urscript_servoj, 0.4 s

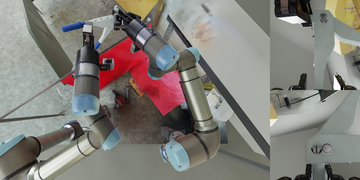R joints 110 -69 58 -158 -72 18, 683 79 1148, 76 62 -19, -54 77 35, 19. L joints 34 -95 85 -149 -31 -92, 588 178 1168, 98 9 -19, -20 26 -94, 40. Camera 290 11 1568, 15 -2 -99, 0 -100 2
servoj([1.9200, -1.2073, 1.0159, -2.7554, -1.2570, 0.3104]) # right
rq_move(198) # right
servoj([0.5966, -1.6552, 1.4751, -2.6007, -0.5327, -1.6026]) # left
rq_move(138) # left

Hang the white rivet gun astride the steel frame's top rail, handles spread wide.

rq_move(255) # right
servoj([0.6190, -1.6348, 1.4620, -2.6216, -0.5538, -1.5853]) # left
